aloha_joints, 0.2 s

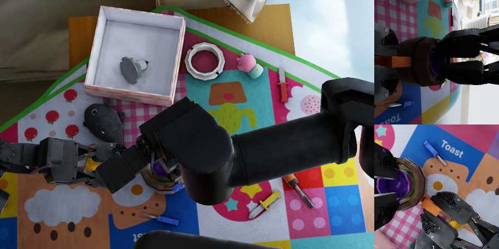R joints -67 -17 96 -115 11 68 71, 310 47 115, -5 10 -99, 86 51 1, 23. L joints -10 48 -37 -84 18 -15 -64, 314 125 67, -8 -88 -47, -100 8 1, 16. Camera 144 16 1115, 23 -2 -97, -9 -100 0
[-0.175, 0.841, -0.640, -1.463, 0.308, -0.267, -1.125, 0.19, -1.172, -0.303, 1.670, -2.012, 0.190, 1.194, 1.233, 0.28]

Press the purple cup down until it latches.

[-0.175, 0.841, -0.640, -1.463, 0.308, -0.267, -1.125, 0.00, -1.184, -0.305, 1.665, -2.024, 0.185, 1.205, 1.247, 0.27]
